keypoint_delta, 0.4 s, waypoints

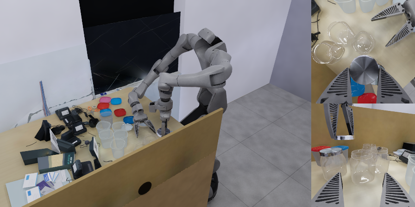R -64 1219 1416, 32 28 -90, -94 0 -34, 117. L 54 1115 1322, 0 100 0, 18 0 98, 83. Camera 1294, 0 56 83, 100 0 0

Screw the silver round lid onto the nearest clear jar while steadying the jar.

R521518435505500502496499499 L500500500498500490502500511
